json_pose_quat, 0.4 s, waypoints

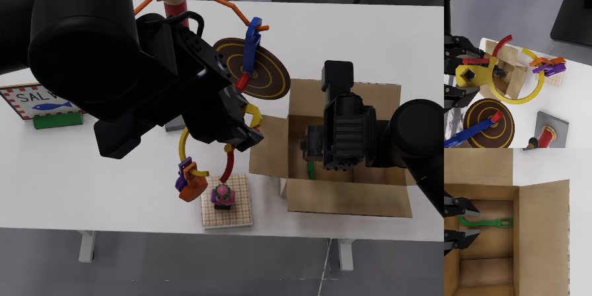R 475 -124 96, 21 0 -98, 2 -100 0, 23. L 411 25 332, 21 -47 -86, 91 40 0, 45. Camera 137 33 861, 40 4 -91, 9 -100 0
{"right": {"position": [0.475, -0.124, 0.096], "rotation": [0.001, 0.994, 0.012, 0.106], "gripper": 0.023}, "left": {"position": [0.411, 0.025, 0.332], "rotation": [0.224, 0.526, 0.807, -0.145], "gripper": 0.045}}

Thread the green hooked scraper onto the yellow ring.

{"right": {"position": [0.477, -0.124, 0.083], "rotation": [0.002, 0.994, 0.012, 0.107], "gripper": 0.022}, "left": {"gripper": 0.000}}
